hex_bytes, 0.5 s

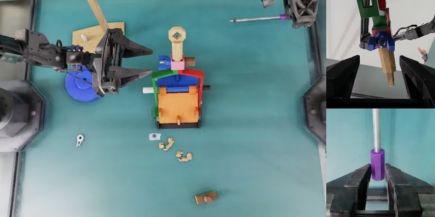R 324 739 439, 2 100 1, -5 -1 100, 14. L -64 597 245, 100 0 -4, 4 17 99, 44. Camera 792, -4 97 22, 100 5 0

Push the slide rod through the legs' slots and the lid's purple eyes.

9385216D07E77D2808FFF80080080080080080067B
